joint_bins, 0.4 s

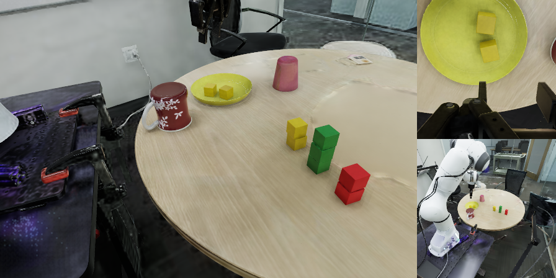R joints -47 38 61 -126 -37 135 -89, 505 155 179, -12 12 -99, -81 -58 3, 54. Camera 306 -496 375, 20 77 -61, 95 -31 -9

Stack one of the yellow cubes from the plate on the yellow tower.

145 125 119 133 118 128 144 158
